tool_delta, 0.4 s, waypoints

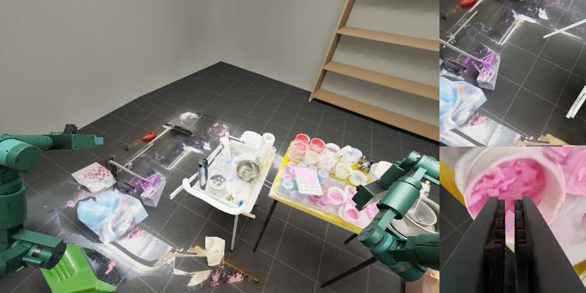R 581 729 382, 1 100 0, 93 -1 37, 6. L -472 467 498, 0 67 75, 100 0 1, 80. Base. Camera 825, 0 70 71, 100 0 0

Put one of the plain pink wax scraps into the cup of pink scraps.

R504498511500500500496 L500500499500500501500 B500500500
